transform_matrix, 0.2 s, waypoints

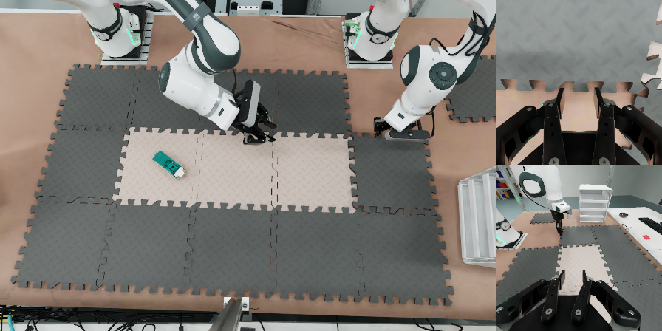R 489 100 227, 9 76 -65, 99 -12 0, 42. L 402 519 58, -3 1 -100, -1 -100 -1, 42. Camera 872 45 1041, -32 -2 -95, -2 100 -1
right matrix: 0.082 0.992 0.094 0.489 0.644 -0.124 0.755 0.100 0.761 -0.001 -0.649 0.227; gripper: 0.042
left matrix: 1.000 -0.012 -0.027 0.402 -0.012 -1.000 0.009 0.519 -0.027 -0.008 -1.000 0.058; gripper: 0.042

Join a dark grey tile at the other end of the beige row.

right matrix: 0.081 0.992 0.093 0.489 0.644 -0.123 0.755 0.100 0.761 -0.001 -0.649 0.227
left matrix: 1.000 -0.019 -0.022 0.403 -0.020 -1.000 -0.007 0.518 -0.021 0.007 -1.000 0.073
